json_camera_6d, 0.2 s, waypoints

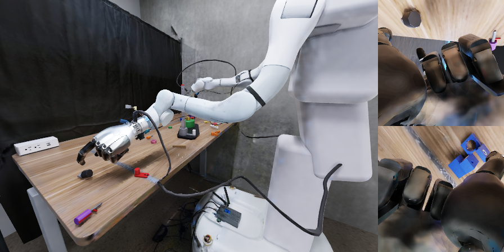R -35 -122 1246, 13 88 46, 88 10 -46, 91, tips -35 -111 245, -35 -220 245, -5 -142 145, 21 -138 143, 37 -147 131. L -328 110 464, -65 72 24, -5 28 -96, 47, tips -46 139 232, -47 198 231, -20 155 132, 0 156 130, 15 166 116. Camera 294, 0 -97 -26
{"right": {"position": [-0.035, -0.122, 1.246], "rotation": [0.452, -0.464, 0.762, 0.882, 0.104, -0.460], "gripper": 0.091, "thumb": [-0.035, -0.111, 0.245], "index": [-0.035, -0.220, 0.245], "middle": [-0.005, -0.142, 0.145], "ring": [0.021, -0.138, 0.143], "little": [0.037, -0.147, 0.131]}, "left": {"position": [-0.328, 0.110, 0.464], "rotation": [0.755, 0.640, 0.144, -0.052, 0.278, -0.959], "gripper": 0.047, "thumb": [-0.046, 0.139, 0.232], "index": [-0.047, 0.198, 0.231], "middle": [-0.020, 0.155, 0.132], "ring": [0.000, 0.156, 0.130], "little": [0.015, 0.166, 0.116]}}

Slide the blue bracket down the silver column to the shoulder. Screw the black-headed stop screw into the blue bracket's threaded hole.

{"right": {"position": [-0.035, -0.122, 1.246], "rotation": [0.452, -0.465, 0.761, 0.882, 0.104, -0.460], "gripper": 0.093, "thumb": [-0.035, -0.112, 0.245], "index": [-0.035, -0.220, 0.245], "middle": [-0.005, -0.142, 0.145], "ring": [0.021, -0.138, 0.143], "little": [0.037, -0.147, 0.131]}, "left": {"position": [-0.325, 0.113, 0.454], "rotation": [0.752, 0.643, 0.143, -0.034, 0.255, -0.966], "gripper": 0.045, "thumb": [-0.046, 0.139, 0.232], "index": [-0.047, 0.198, 0.231], "middle": [-0.020, 0.155, 0.132], "ring": [0.000, 0.156, 0.130], "little": [0.015, 0.166, 0.116]}}
